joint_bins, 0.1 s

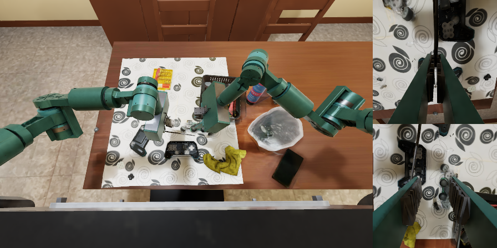R joints -59 81 51 -95 40 93 -29, 351 -47 167, -1 39 -92, 100 2 0, 33. L joints 34 90 -14 -86 -54 99 6, 332 99 137, 0 0 -100, -99 17 0, 4. Torso joints 33. Base. Head 0 66. Camera 64 3 800, 40 0 -92, -1 -100 0

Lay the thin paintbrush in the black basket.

115 132 126 117 111 120 148 105 128 128 128 128 128 128 128 0 128 128 128 128 128 128
